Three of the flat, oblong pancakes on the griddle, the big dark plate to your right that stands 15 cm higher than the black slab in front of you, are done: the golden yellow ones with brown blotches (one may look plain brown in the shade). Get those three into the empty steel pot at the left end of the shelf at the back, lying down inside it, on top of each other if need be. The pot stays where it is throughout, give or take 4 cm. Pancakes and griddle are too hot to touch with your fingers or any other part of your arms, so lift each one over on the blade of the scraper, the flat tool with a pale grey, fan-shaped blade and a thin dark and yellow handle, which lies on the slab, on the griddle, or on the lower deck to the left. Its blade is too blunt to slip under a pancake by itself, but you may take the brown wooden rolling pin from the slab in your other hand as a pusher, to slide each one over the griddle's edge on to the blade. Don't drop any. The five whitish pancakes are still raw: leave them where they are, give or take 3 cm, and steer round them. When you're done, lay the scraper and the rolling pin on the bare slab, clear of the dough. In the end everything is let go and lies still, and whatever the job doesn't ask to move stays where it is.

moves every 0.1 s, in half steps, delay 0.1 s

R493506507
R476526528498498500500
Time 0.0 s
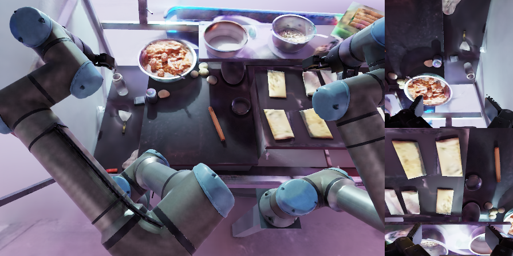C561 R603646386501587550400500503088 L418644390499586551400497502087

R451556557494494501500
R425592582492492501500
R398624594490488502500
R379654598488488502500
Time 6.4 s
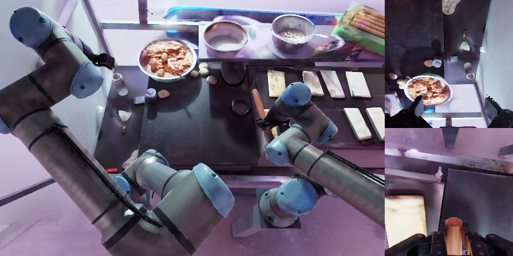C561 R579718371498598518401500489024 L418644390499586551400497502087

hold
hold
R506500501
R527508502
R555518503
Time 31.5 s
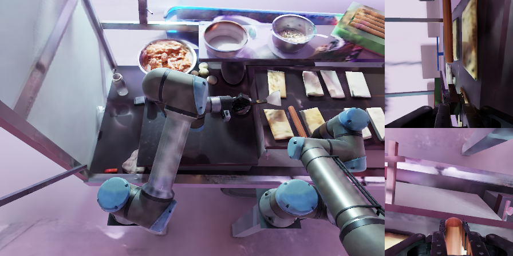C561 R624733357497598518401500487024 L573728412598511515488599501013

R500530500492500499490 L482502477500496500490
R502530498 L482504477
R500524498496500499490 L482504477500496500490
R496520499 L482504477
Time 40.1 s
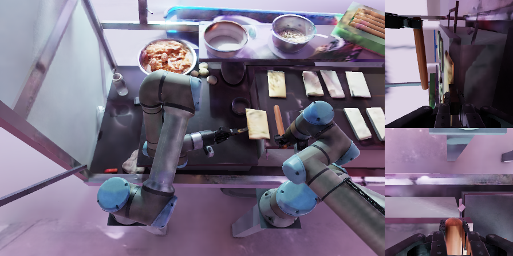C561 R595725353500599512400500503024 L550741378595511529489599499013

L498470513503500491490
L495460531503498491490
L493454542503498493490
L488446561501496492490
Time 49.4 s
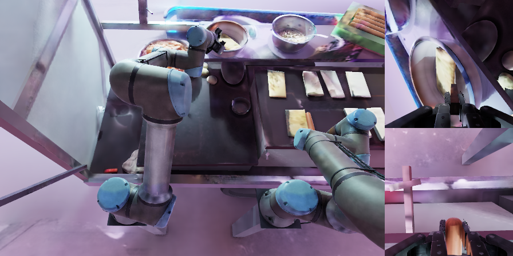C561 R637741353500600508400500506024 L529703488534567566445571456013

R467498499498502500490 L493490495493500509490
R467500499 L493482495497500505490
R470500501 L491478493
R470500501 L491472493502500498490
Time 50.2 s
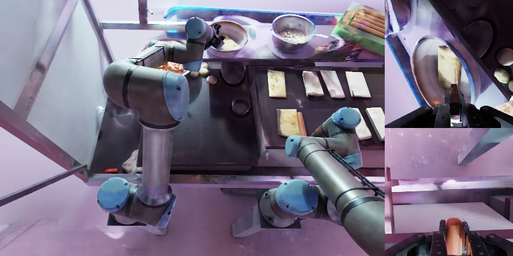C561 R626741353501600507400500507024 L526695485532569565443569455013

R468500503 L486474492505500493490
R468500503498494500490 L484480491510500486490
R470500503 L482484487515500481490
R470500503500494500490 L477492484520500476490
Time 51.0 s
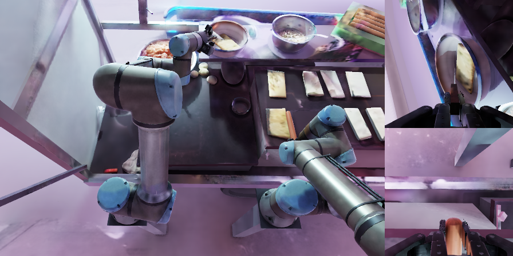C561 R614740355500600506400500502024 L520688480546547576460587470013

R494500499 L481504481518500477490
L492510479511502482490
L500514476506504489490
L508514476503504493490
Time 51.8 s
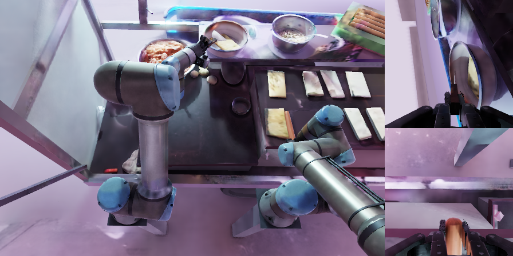C561 R613740355500600506400500502024 L519690471555528579475595483013

L512518474501506496490
L512518474
L512518474501504496490
L512518474501504496490
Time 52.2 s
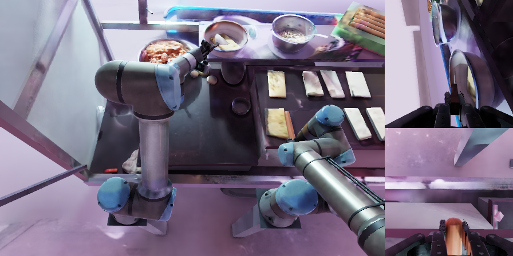C561 R613740355500600506400500502024 L521692467558526577477596485013

L512518474501506496490
L512516474502506498490
L511516472501506496490
L511516472501504496490
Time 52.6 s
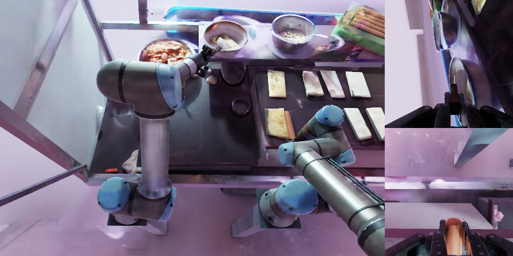C561 R613740355500600506400500502024 L523694462560524576479597487013

L512518474501504496490
L514518473502504498490
L514518473501506496490
L513516471501506496490
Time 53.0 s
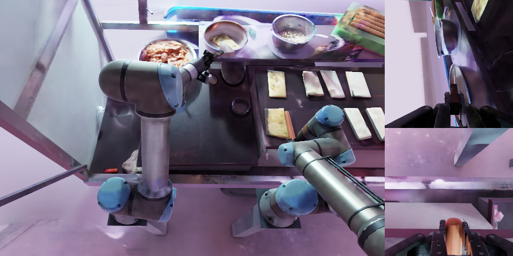C561 R613740355500600506400500502024 L525696457563521574481598489013

L513518471503506495490
L511518472501506496490
L512518474501504496490
L512516474501504496490
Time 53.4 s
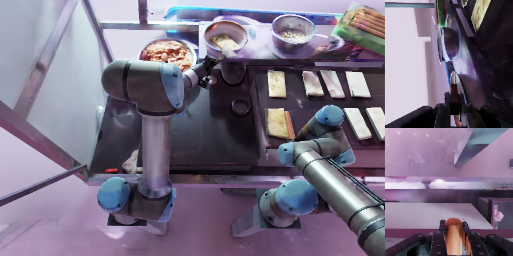C561 R613740355500600506400500502024 L528698452567518572483598491013

L512516474502504498490
L512516474501506496490
L510516476501506496490
L510516478
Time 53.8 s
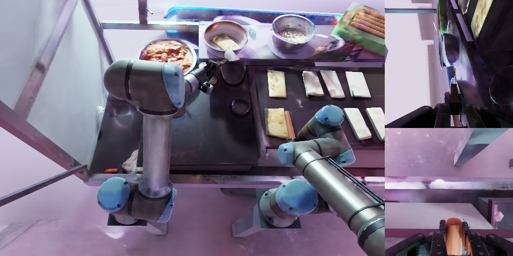C561 R613740355500600506400500502024 L530700447569515571485599493013

L509514480502504498490
L509512480
L506510487
L504510489500502498490
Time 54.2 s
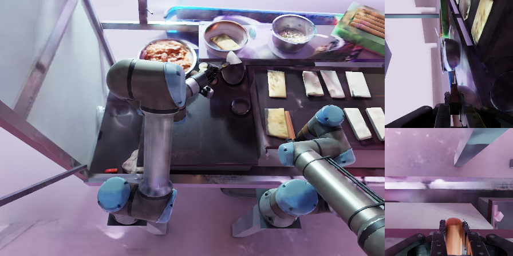C561 R613740355500600506400500502024 L531702443571513569487599495013

L504510489
L506510487
L504508489500502498490
L505508491
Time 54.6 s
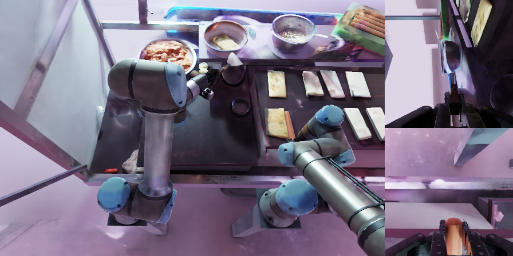C561 R613740355500600506400500502024 L532703441572512569488599495013

L505510491
L503508491
L503508491500502500490
L503508493
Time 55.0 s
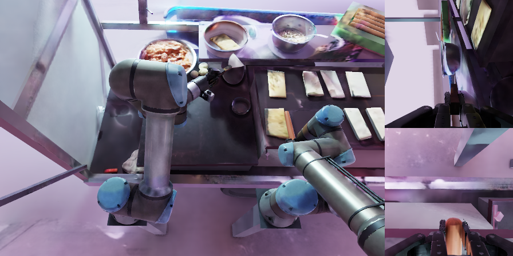C561 R613740355500600506400500502024 L533704439572511568488599496013

L503508493
L501506496500500498490
L501506496
L501506496
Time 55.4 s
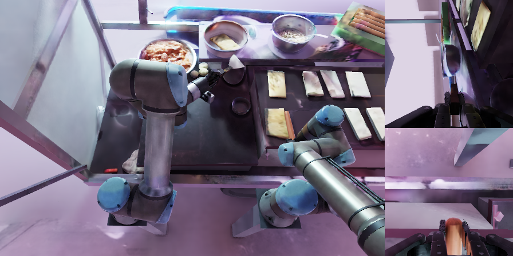C561 R613740355500600506400500502024 L533704438573511568489599496013

L503506495500502500490
L503506495
L503508495
L501506496
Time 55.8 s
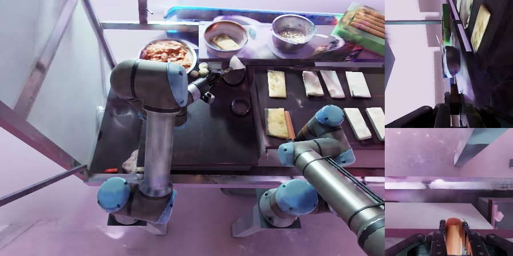C561 R613740355500600506400500502024 L534704437574510567489599496013

L501506496500502498490
L501506496
L501506496
L502506498
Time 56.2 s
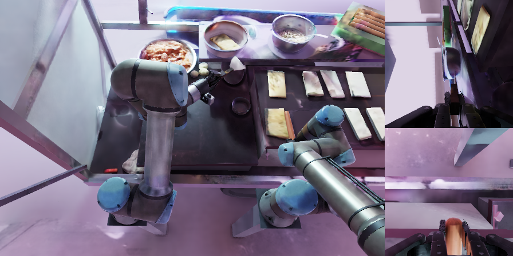C561 R613740355500600506400500502024 L534705437574510566490599497013

L502506498
L500506500
L500504500
L500504500
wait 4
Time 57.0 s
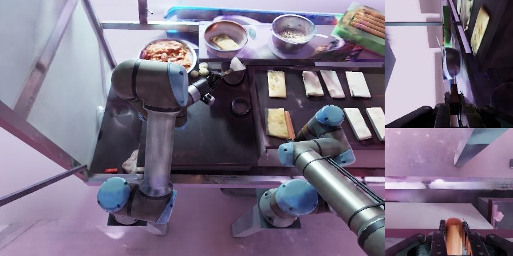C561 R613740355500600506400500502024 L535705436574510566490599496013

L511520480502506500490
L536566425500522502490
L563620347501542504490
L576648280499556504490
L567644249500560502490
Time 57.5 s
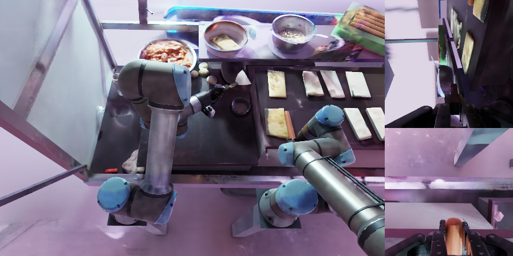C561 R613740355500600506400500502024 L542719419584510553489599499013

L547614265500554500490
L526570333500536500490
L511530419500518500490
L503506479
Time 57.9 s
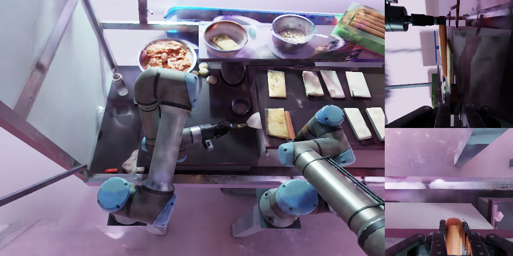C561 R613740355500600506400500502024 L549737384596511527488599502013

hold
hold
hold
R492500501 L500502502500494500490
R482500501498498500490 L500504502500488500490
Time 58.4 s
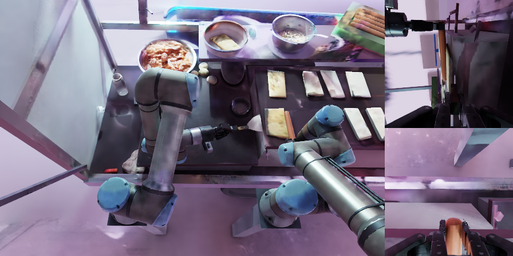C561 R613740355500600506400500502024 L550738381596511525488599502013

R474502500 L502504500500490500490
R472502501498496500490
R470500503
R470500501
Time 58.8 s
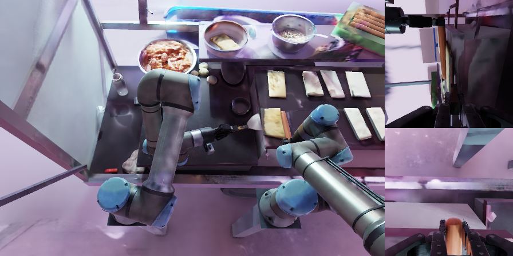C561 R609740355500600505400500501024 L550739381595511530488599502013

R472500501500498500490
R472500501
R472500503498496500490
R472500501
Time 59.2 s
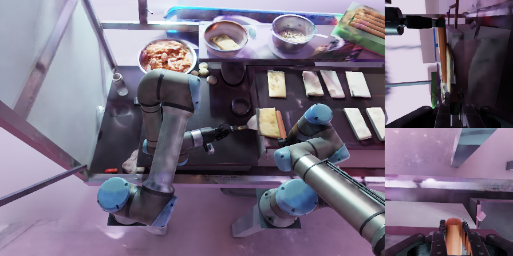C561 R603740355500600505400500499024 L550739381595511530488599502013

R472500501
R470500501500498498490
R470502501498496498490
R472502501
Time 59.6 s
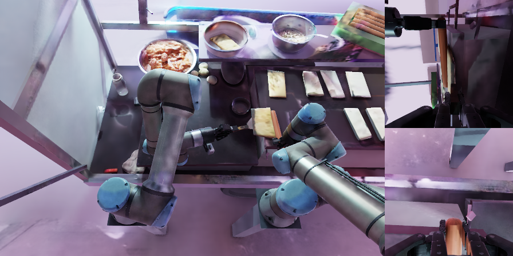C561 R598740356500600504400500497024 L550739381595511530488599502013

R474500500
R474500502500498500490
R484500503
R492500501
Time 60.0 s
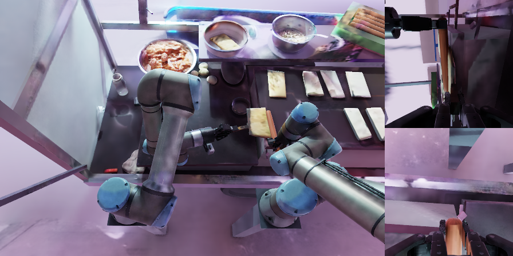C561 R593740356500600503400500496024 L550739381595511530488599502013

R506490499
R510478500
R514470502
R508480501
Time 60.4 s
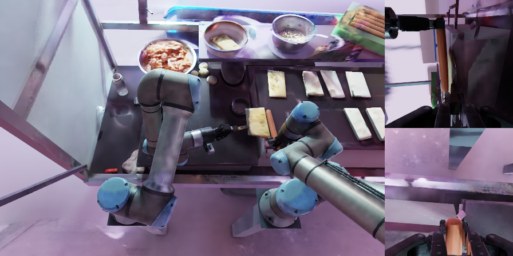C561 R594738356500600503400500495024 L550739381595511530488599502013

R508482501
R506482501
R506476501
R504480501
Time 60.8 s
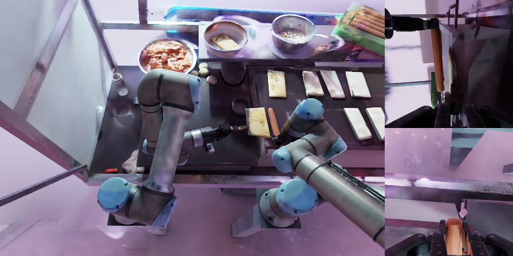C561 R595735356500600503400500495024 L550739381595511530488599502013

R504480501
R504482501
R504484499
R504486501
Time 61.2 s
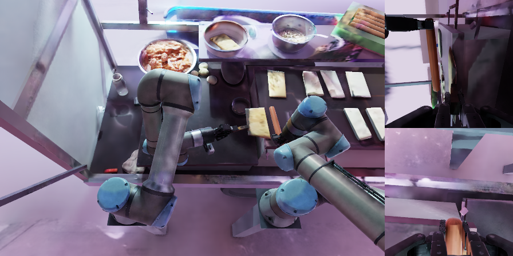C561 R596732356500600503400500495024 L550739381595511530488599502013

R502488502
R502488502
R502490500
R502490500
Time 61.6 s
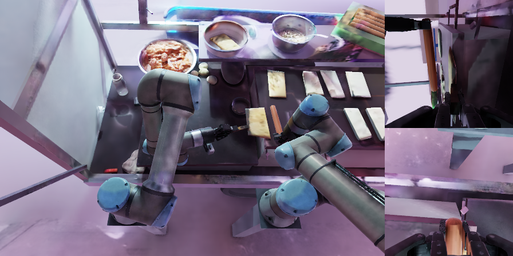C561 R597730356500600503400500495024 L550739381595511530488599502013

R502490500
R502492502
R502492502
R500494500
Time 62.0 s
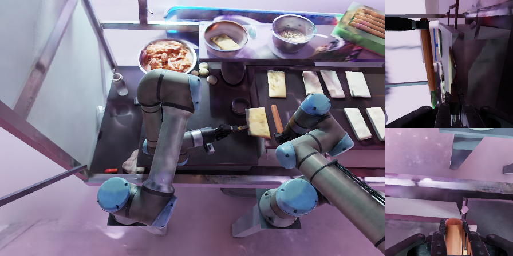C561 R597728356500600503400500495024 L550739381595511530488599502013

R500494500
R500494500
R502492502
R502492500
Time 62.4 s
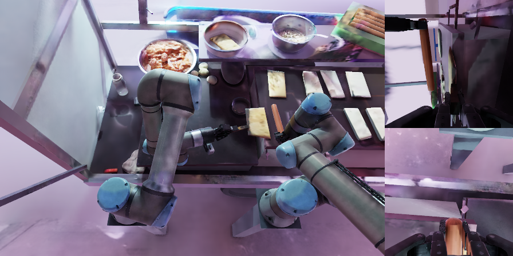C561 R597727356500600503400500495024 L550739381595511530488599502013

R502492502
R500494500
R500494502
R502494500
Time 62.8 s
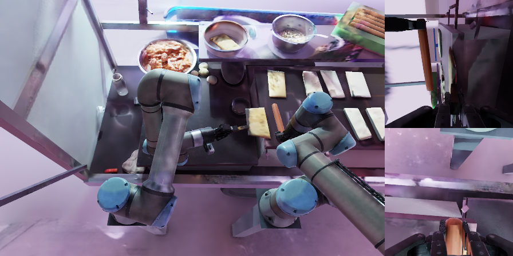C561 R597726356500600503400500495024 L550739381595511530488599502013

R502494502
hold
hold
hold
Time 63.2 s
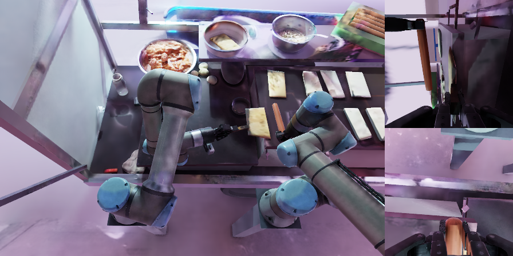C561 R598726356500600503400500495024 L550739381595511530488599502013

hold
L500492500500500498490
L500486500501500496490
L499474508503500491490
L497470519503498491490
L492458538503496491490
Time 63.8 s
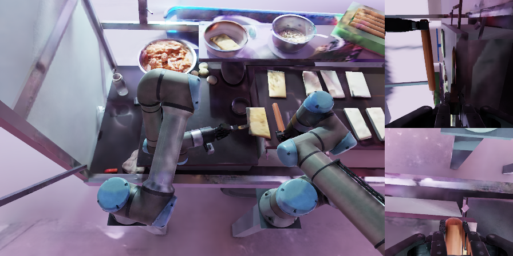C561 R598725356500600504400500495024 L550736381595508530491600502013

L490450548501496492490
L485440569500496490490
L483438578500496490490
L481434590500494490490
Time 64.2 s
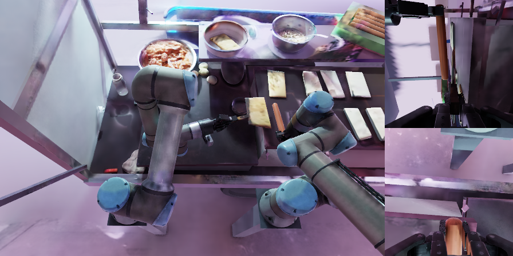C561 R598725356500600503400500495024 L548727391595502532497600502013

L481434590500492490490
L480430595498492490490
L477432593500492490490
L481436589501494492490
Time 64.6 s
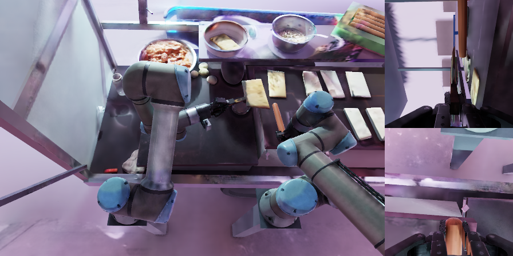C561 R598725356500600503400500495024 L545715407593496536503600502013

L481442580501494492490
L485450567499496494490
L486456559499496494490
L492472536
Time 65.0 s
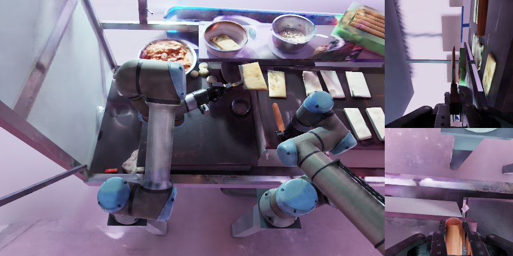C561 R598725356500600503400500495024 L542706421592492539508600502013

L495486517
L498496502
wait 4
L499500516500496500490
L494500560500486498490
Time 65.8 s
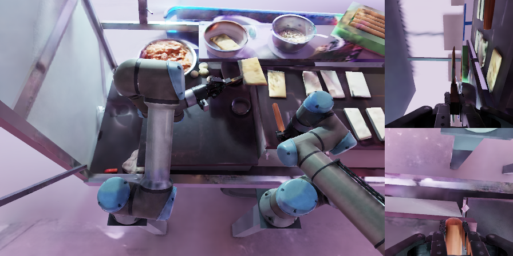C561 R598725356500600503400500495024 L541703424591491540509600502013

L488500620502472498490
L478502668500458498490
L468502696500450500490
L459504702498446500490
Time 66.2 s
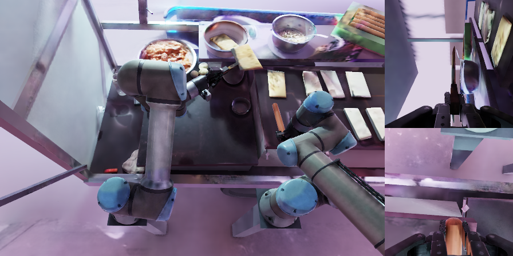C561 R598725356500600503400500495024 L539703442584490553509599504013

L454506692498448502490
L453508664499452504490
L459508627499462504490
L475506577498476502490
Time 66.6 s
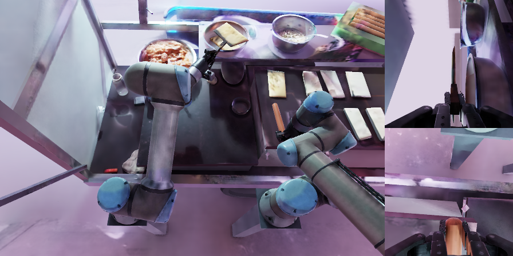C561 R598725356500600503400500495024 L529703480560492580506600506013

L490506534498490500490
L501504506
L504504499
L504504497
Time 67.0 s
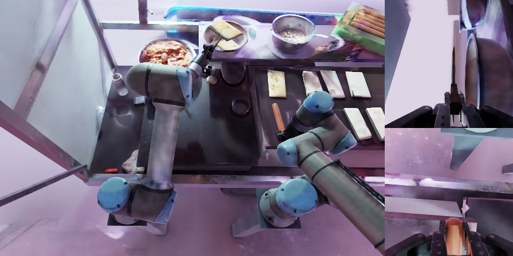C561 R598725356500600503400500495024 L527703487554493584505600505013

L502504500
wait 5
R499496506
R500486524500502500490
R503474554500506500490
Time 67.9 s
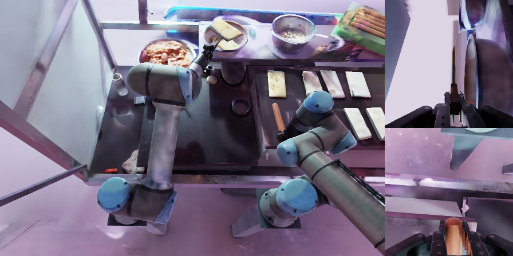C561 R598725357500600503400500495024 L527704487554493584505600505013

R511466587500508500490
R519468614500510500490
R533476634500510500490
R546490648500512500490
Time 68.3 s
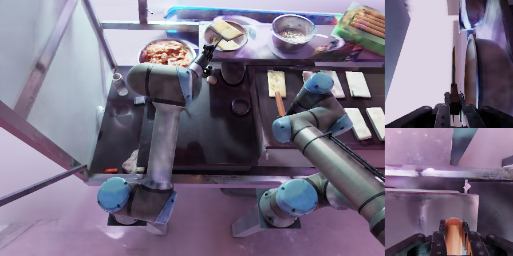C561 R600720373500600503400500500024 L527704487554493584505600505013

R561506654500512502490
R572522650500512502490
R580536637500510500490
R577542617500508500490
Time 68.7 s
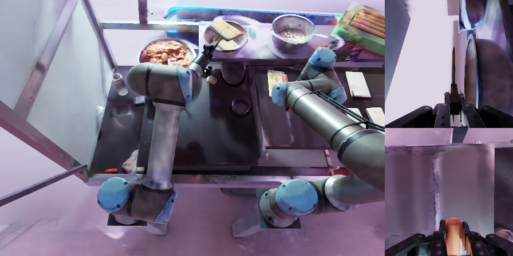C561 R611721400500600503400500508024 L527704487554493584505600505013

R565540586500506500490
R546528553
R520514523
R505504507
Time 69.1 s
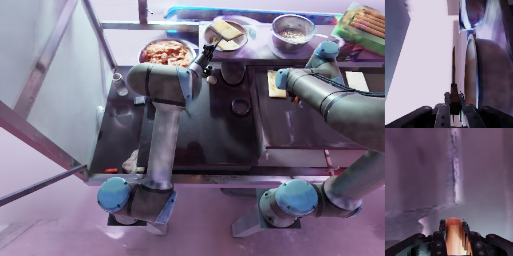C561 R622727415500600503401500511024 L527704487554493584505600505013

hold
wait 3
R498506500 L502500502497500505490
R500514502 L503500504493500509490
R500524502498502500490 L505500503490500514490
